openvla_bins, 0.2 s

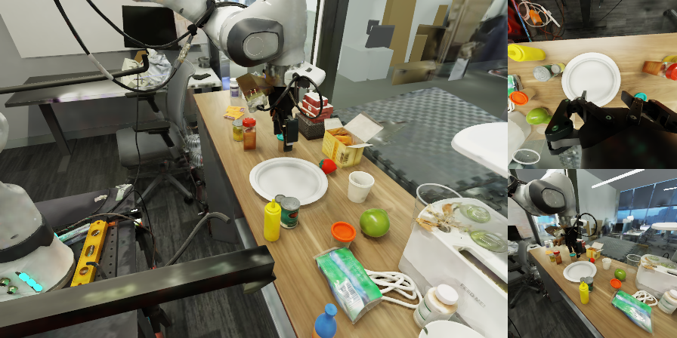R 75 -71 737, 4 78 63, -24 -61 76, 78. Camera 505, 0 -81 -59

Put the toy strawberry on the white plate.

148 128 137 127 128 124 240
